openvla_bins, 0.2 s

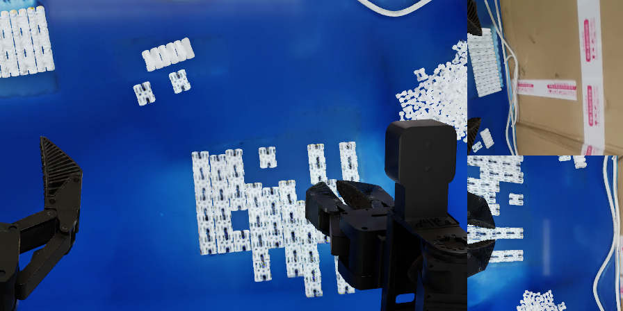R 102 37 848, -23 -30 93, 97 -6 22, 15. L -194 -26 628, -11 -73 67, 98 5 21, 95. Camera 847, 21 -13 -97

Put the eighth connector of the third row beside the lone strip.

125 124 128 128 128 128 23 128 128 128 128 128 128 255
